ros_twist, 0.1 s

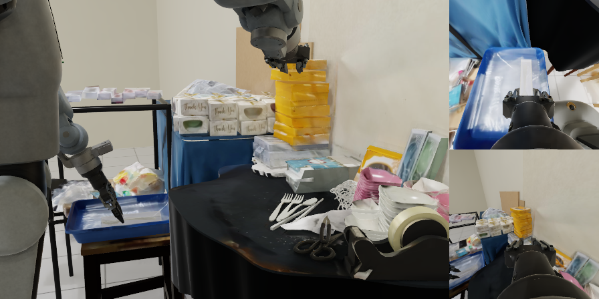R 610 -57 330, 58 72 -38, 78 -62 1, 25. L 252 365 -144, 43 -5 -90, -10 -100 0, 46. Camera 118 -893 379, 35 91 -24, 93 -36 0

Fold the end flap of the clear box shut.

right_twist: {linear: {x: 0.001, y: 0.001, z: 0.004}, angular: {x: 0.00, y: 0.00, z: 0.00}}
right_gripper: {position: 0.026}
left_twist: {linear: {x: -0.001, y: 0.000, z: -0.005}, angular: {x: 0.00, y: 0.00, z: 0.00}}
left_gripper: {position: 0.036}
